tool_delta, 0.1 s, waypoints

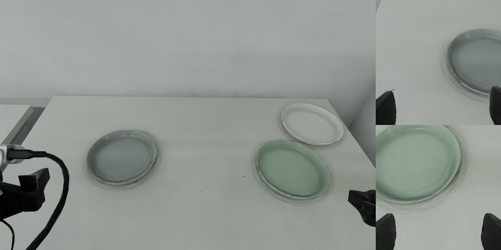R 334 374 198, 0 70 72, 99 10 -10, 63. L -270 333 213, -5 51 86, 100 1 5, 69. Camera 523, 1 70 72, 100 -2 0

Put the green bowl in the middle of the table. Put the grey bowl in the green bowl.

R529502529506480507487 L518505529495479495491
